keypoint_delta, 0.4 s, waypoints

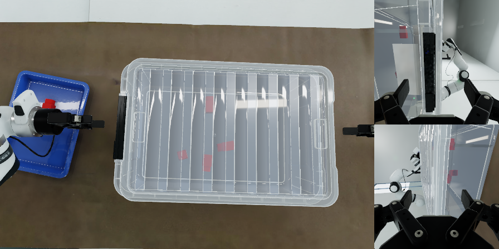R 457 665 66, -98 21 3, 21 98 1, 88. L -243 672 89, 100 -2 -1, -2 -100 0, 88. Camera 844, 1 99 12, 100 -1 0

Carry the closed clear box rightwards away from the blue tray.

R500500500500500500501500500 L496502496503511497498502497
